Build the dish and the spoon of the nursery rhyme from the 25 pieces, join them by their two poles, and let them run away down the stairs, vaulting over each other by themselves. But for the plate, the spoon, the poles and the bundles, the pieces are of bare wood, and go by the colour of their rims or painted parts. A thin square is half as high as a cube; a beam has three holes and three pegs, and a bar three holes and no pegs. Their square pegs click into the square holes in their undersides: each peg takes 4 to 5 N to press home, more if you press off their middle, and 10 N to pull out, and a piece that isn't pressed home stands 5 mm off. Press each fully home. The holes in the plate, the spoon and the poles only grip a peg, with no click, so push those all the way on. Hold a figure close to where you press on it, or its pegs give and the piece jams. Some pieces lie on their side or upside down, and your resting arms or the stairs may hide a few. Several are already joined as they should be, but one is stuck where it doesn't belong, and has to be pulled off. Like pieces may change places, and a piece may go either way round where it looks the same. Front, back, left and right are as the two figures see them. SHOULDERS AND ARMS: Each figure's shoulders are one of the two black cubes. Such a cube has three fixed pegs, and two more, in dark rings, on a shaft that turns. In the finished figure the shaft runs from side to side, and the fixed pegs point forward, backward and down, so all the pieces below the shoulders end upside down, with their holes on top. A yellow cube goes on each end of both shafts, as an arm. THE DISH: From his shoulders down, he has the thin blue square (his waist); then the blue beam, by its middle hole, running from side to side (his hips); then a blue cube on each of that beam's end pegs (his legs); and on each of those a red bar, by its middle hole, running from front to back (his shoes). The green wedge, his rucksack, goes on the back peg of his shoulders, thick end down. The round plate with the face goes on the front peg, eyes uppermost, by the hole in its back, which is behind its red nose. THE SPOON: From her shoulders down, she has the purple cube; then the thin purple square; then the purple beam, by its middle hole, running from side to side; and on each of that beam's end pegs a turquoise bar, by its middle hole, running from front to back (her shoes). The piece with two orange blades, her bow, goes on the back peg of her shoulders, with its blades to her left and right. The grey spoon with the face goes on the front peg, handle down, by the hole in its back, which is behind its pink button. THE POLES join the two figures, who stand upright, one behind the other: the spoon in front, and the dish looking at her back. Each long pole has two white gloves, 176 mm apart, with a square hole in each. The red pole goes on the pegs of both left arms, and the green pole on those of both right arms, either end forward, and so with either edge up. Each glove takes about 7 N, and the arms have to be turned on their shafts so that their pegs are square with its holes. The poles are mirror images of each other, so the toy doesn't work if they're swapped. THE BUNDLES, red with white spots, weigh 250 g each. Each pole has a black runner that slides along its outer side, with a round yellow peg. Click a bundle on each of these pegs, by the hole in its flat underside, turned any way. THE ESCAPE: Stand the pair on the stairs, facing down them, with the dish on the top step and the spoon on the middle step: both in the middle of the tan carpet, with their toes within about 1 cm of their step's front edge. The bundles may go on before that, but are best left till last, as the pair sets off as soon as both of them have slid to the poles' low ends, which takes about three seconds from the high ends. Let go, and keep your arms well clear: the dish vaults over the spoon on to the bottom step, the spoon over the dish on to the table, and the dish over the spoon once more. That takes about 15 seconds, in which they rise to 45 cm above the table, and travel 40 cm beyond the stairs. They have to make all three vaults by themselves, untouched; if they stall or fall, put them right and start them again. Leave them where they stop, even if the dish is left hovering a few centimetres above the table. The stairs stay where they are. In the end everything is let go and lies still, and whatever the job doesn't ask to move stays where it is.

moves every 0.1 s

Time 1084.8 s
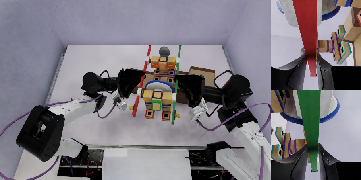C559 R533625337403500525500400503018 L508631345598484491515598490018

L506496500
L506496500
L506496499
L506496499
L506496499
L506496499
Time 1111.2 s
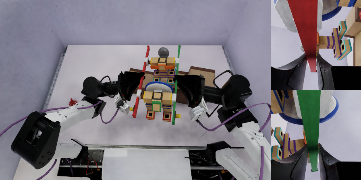C559 R533625336403500524500400504018 L507632345598481502519598490018

L509491500
L507491501
L505491501
L504491500
L504491500
L504491500
L504491500
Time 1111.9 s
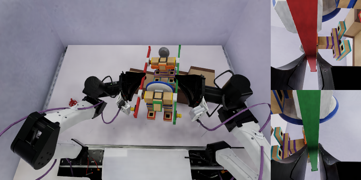C559 R533625337403500525500400504018 L508632345598482503518598489018

L504491500
L504491499
L504492499502501498490
R498501499 L503493498502501498490
R498501498 L502494497502502499490
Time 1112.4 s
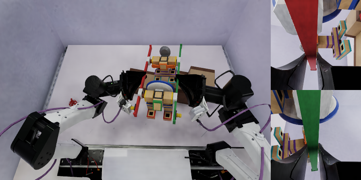C559 R534624337404500526501400502018 L509631345598482504519598489018

R498500497 L502495497502502499490
R498500497 L502495497502502499490
R498500497 L502495497502502499490
R498501497 L502495497502502499490
R498500497 L502495497502502499490
R498501498 L502495497502502499490
R498501498 L502497497
R498501498 L501498497
R498502498 L501498497
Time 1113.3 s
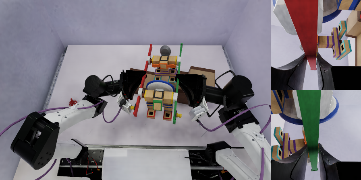C559 R534624337404499527501400501018 L509630345598481504519598490018

R498502498 L501499497
R498502498 L501499497
R498502498 L501499497
R498502498 L501499497
R498502498 L501499497
R498502498 L501499497
R498502498 L501499498
R498502498 L501499498
R498502498 L497500498
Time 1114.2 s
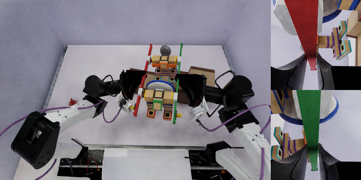C559 R534624337404499527501400501018 L509630346598481504520598490018

R498502498 L493501499
R498502498 L492501499
R498503498 L491501497
R499503498 L490501495
R500503498 L489502494
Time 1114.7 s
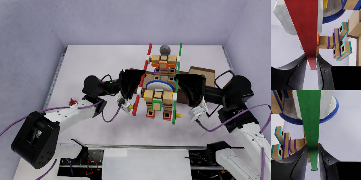C559 R533624337404499527501400500018 L508629346598480504521597490018

R500502499 L490503494
R500502499 L491503494
R500502499 L493503494
R501502499 L494503495
R501502499 L495503495
R501502499 L496503494
R501502499 L497503494
R501502499 L498503494
R501502499 L498503494
R500502499 L498503494
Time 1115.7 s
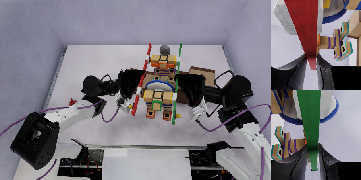C559 R533624337404499526501400501018 L508629346598479504521597489018

R500502499 L498503494
R500502499 L498503494
R500502499 L498503494
R500502499 L498503494
R500502499 L497503494
R500502499 L497503494
L497503494
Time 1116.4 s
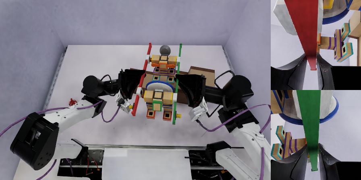C559 R533624337403500526501400501018 L508628345598479504521597490018

L498505495
L498506496
L498506496
L498506496
L498506496
L498506496
L498506496
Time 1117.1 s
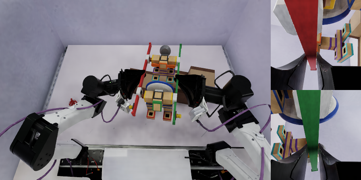C559 R533624336403500525501400502018 L507628345598479504521597491018

L499506496
L499506497
L500505498
L500504499
L500504499
L500504499
L500504499
L500504499
L500504499
L500504499
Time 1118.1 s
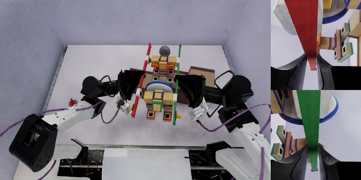C559 R533624336403500525501400502018 L507629344598480504521597491018

L500504499
L500503499
L500502500
hold
hold
L498501498501498501490
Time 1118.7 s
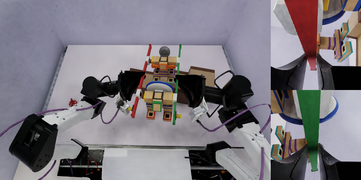C559 R533624336403500525501400502018 L507629344598480503520598491018

L496501496502496502490
L497501497502496502490
R500498499 L499502501501496501490
R500498499 L501503505500496501490
R500498500 L501503506499496500490
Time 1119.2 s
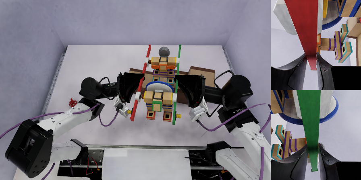C559 R533625336403500525501400503018 L507629341598482502518598494018

L501502506499496500490
R500498500 L500500506499496499490
R500498499 L500500506499496499490
R500498499 L500500506499496499490
R500498499 L500500506499496499490
